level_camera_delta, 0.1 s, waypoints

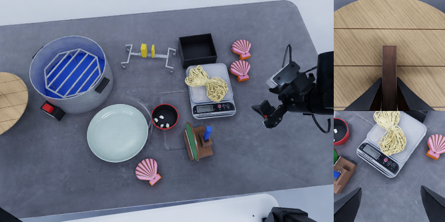R 241 553 272, -38 82 42, 74 0 67, 70. L -590 665 330, -8 89 44, 98 -2 20, 14. Camera 763, -2 92 40, 100 2 0

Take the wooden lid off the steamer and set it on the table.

R500500500500500500502 L500568509505502502487
